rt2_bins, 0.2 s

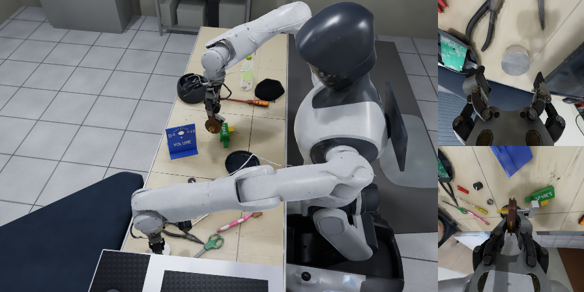R 454 -82 236, 7 12 -99, -19 -97 -14, 15. L 552 415 84, 0 -3 -100, -42 91 -3, 95. Camera 291 835 1122, 9 -64 -76, -99 -15 1

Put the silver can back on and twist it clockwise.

0 128 128 128 128 128 128 255 129 132 128 131 127 127 52
